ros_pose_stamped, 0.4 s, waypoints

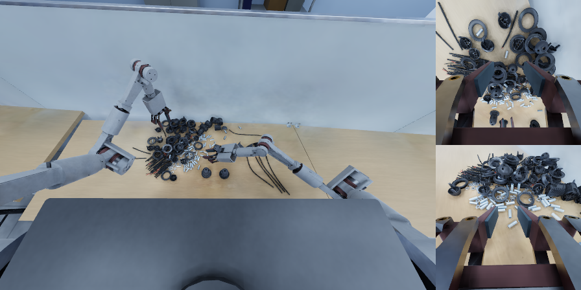R 447 51 65, 27 71 -64, 93 -36 -1, 34. L 602 283 135, -1 1 -100, 85 -53 -1, 51. Base. Head 0 60. Camera 117 -2 744, 49 -1 -87, 0 -100 1
right_pose: {position: {x: 0.4466, y: 0.0510, z: 0.0652}, orientation: {x: -0.750, y: -0.510, z: -0.346, w: 0.241}}
right_gripper: {position: 0.0345}
left_pose: {position: {x: 0.6016, y: 0.2834, z: 0.1346}, orientation: {x: -0.876, y: -0.483, z: 0.002, w: 0.006}}
left_gripper: {position: 0.0513}
base: {forward: 0.0000, left: 0.0000, turn_left: 0.000}
head: {pan: 0.000, tilt: 1.047}

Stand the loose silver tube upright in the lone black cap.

right_pose: {position: {x: 0.4472, y: 0.0532, z: 0.0511}, orientation: {x: -0.745, y: -0.515, z: -0.348, w: 0.242}}
right_gripper: {position: 0.0338}
left_pose: {position: {x: 0.6015, y: 0.2834, z: 0.1346}, orientation: {x: -0.876, y: -0.483, z: 0.002, w: 0.006}}
left_gripper: {position: 0.0520}
head: {pan: 0.000, tilt: 1.046}
